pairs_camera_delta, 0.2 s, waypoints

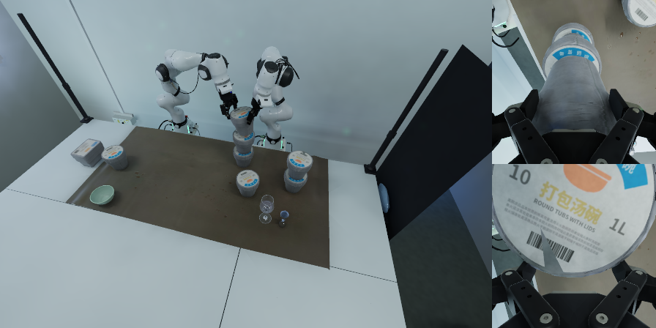R -78 -293 1321, 25 74 62, -44 66 -60, 88. L 34 -256 1279, -25 56 79, -44 66 -60, 88. Camera 1171, 0 -68 -74

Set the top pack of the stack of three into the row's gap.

R: position x=-33 y=+17 z=-26 rotation rx=-0.6 ry=+0.8 rz=-0.7 | L: position x=-52 y=+14 z=-16 rotation rx=-0.1 ry=+0.3 rz=+0.6
